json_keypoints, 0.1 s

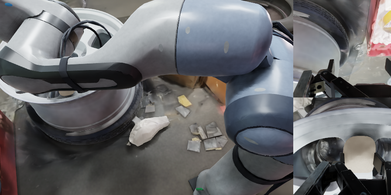R 452 110 385, 16 -5 -99, 16 99 -3, 53. L 352 356 402, 49 0 -87, 2 100 2, 88. Camera -2 3 884, 51 -20 -84, -38 -93 0
{"right": {"points": [432.9, 116.4, 503.0, 445.9, 74.0, 385.6, 457.4, 146.5, 383.6]}, "left": {"points": [293.8, 355.8, 506.6, 353.5, 410.2, 402.8, 350.9, 302.5, 400.8]}}

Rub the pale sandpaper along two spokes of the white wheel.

{"right": {"points": [432.2, 116.7, 495.7, 449.7, 95.7, 377.7, 455.3, 128.8, 377.4]}, "left": {"points": [293.8, 355.8, 506.7, 353.5, 410.2, 402.8, 350.9, 302.4, 400.8]}}
